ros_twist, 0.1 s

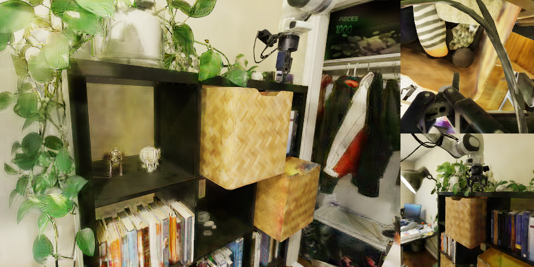R 525 -52 717, 8 3 -100, 31 -95 0, 71. Camera 78 695 646, 77 -61 -18, -61 -79 3

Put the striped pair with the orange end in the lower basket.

twist: {linear: {x: -0.004, y: 0.112, z: -0.015}, angular: {x: -0.01, y: 0.03, z: 0.13}}
gripper: {position: 0.070}
